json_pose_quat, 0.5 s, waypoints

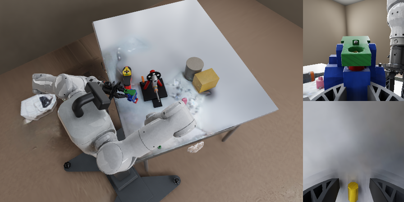R 278 -62 13, 9 21 -97, -92 39 0, 34. L 264 187 135, 52 -85 13, -85 -53 -4, 25. Camera -6 -449 1199, 30 41 -86, 81 -59 0
{"right": {"position": [0.278, -0.062, 0.013], "rotation": [0.093, -0.550, 0.827, 0.063], "gripper": 0.034}, "left": {"position": [0.264, 0.187, 0.135], "rotation": [0.353, 0.570, -0.335, 0.662], "gripper": 0.025}}

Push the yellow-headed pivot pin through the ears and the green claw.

{"right": {"position": [0.279, -0.061, 0.013], "rotation": [0.094, -0.550, 0.827, 0.062], "gripper": 0.000}, "left": {"rotation": [0.353, 0.569, -0.335, 0.662], "gripper": 0.000}}
